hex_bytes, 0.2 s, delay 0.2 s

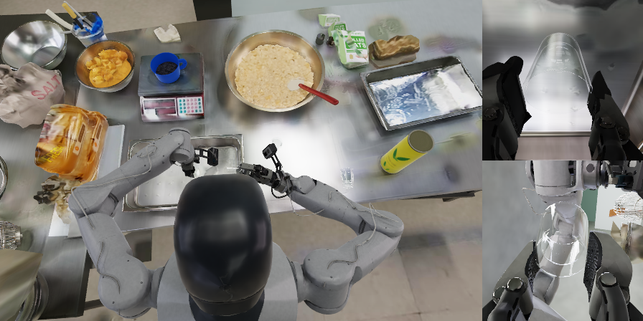R -19 966 349, -91 -33 23, -35 94 -1, 41. L -224 1112 397, 1 100 0, 3 0 -100, 52. Camera 1209, -2 93 36, 100 2 0

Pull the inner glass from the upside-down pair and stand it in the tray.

800800800800800800FFF7FF8138B47F58097FEE63
